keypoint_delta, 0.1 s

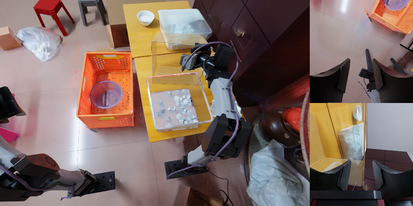R 237 550 550, -50 31 81, 0 -93 36, 53. L -476 566 195, -21 91 36, 86 0 51, 54. Camera 844, 7 90 42, 100 -8 0

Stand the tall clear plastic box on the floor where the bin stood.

R498502504500504498500496502 L500500500504500502497500498
